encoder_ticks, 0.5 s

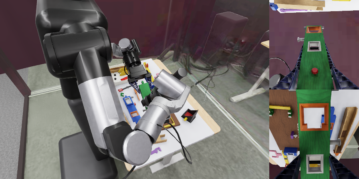R joints -8 -53 15 -123 -72 80 36, 247 -166 185, 1 41 -91, -100 -1 -1, 52. L joints -10 19 -27 -106 78 61 -20, 247 -103 223, 0 -91 -41, 100 0 1, 63. Camera -19 -605 821, 26 64 -72, 92 -38 0
1953,1450,2214,646,1234,2964,2458,52,1937,2270,1736,843,2937,2745,1824,63

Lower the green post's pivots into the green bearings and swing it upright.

1953,1450,2214,646,1234,2964,2458,11,1922,2275,1710,859,2939,2718,1820,64
